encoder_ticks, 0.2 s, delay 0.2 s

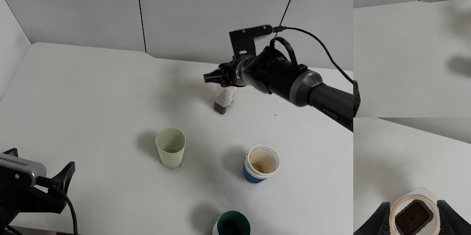R joints 34 115 -85 -26 30 34, 461 -51 162, 59 16 -79, 28 -96 2, 35. L joints -10 5 -22 4 51 -4, 141 287 265, 86 -9 -51, -12 -99 -3, 100. Camera -9 36 717, 50 5 -86, 11 -99 0
2433,3359,1083,1749,2391,2433,35,1931,2102,1797,2092,2631,1999,100

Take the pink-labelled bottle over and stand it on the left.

2394,3268,968,2043,2545,2000,28,1777,2433,1941,2152,2066,1982,86
